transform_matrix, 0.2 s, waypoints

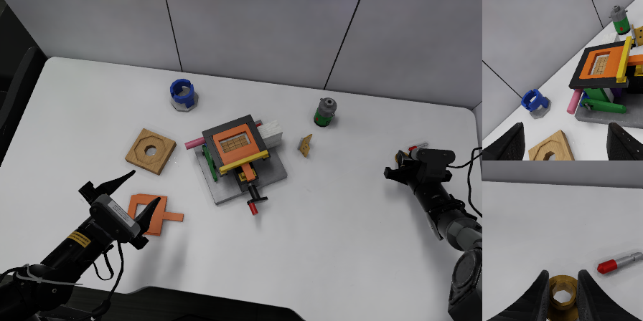R 509 -380 59, 83 14 -54, 13 -99 -6, 19. L 277 169 225, 87 -34 -37, -49 -73 -48, 60. Camera 101 -46 870, 38 6 -92, 16 -99 0
right matrix: 0.538 0.133 0.832 0.509 0.025 -0.990 0.142 -0.380 0.842 -0.056 -0.536 0.059; gripper: 0.019
left matrix: 0.104 -0.489 0.866 0.277 -0.599 -0.726 -0.338 0.169 0.794 -0.483 -0.368 0.225; gripper: 0.060

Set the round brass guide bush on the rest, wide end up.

right matrix: 0.563 -0.054 0.825 0.520 -0.163 -0.986 0.046 -0.365 0.810 -0.160 -0.563 0.094; gripper: 0.000
left matrix: -0.062 -0.495 0.867 0.279 -0.712 -0.586 -0.385 0.156 0.699 -0.641 -0.316 0.239
